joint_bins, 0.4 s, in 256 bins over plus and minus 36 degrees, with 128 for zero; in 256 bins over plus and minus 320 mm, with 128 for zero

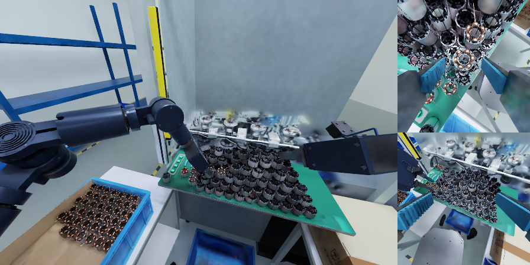R joints 99 77 125 119 136 -37 -127, 387 -247 536, 75 11 -65, 14 -99 0, 92. L joints -24 101 11 -55 -123 63 9, 545 -37 339, 14 -45 -88, -95 -31 1, 53. Torso joints 491. Base. Camera 143 0 739, 86 -1 -51, -1 -100 0

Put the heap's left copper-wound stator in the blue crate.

128 128 128 128 128 128 128 254 135 130 133 126 132 120 127 144 128 128 128 128
